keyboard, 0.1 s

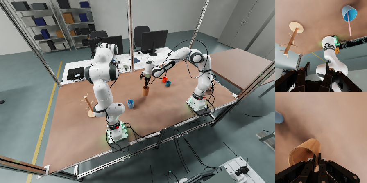R 115 928 1012, -5 100 -4, 20 5 98, 9. L -283 668 838, -9 71 -70, 99 -2 -15, 48. Camera 1093, 0 71 71, 100 0 0

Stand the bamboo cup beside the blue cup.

R> a8 f1 s9 q1 x9
